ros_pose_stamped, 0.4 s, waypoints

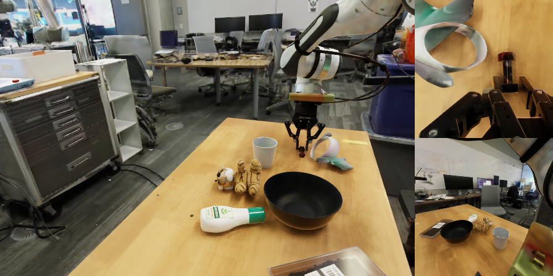R 479 -393 20, -5 47 -88, 99 11 0, 23. Camera 425 440 433, 41 -81 -42, -90 -43 -5
pose: {position: {x: 0.4795, y: -0.3930, z: 0.0195}, orientation: {x: -0.649, y: -0.721, z: -0.161, w: 0.180}}
gripper: {position: 0.0226}

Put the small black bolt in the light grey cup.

pose: {position: {x: 0.5006, y: -0.3660, z: 0.1323}, orientation: {x: -0.664, y: -0.739, z: -0.071, w: 0.082}}
gripper: {position: 0.0005}
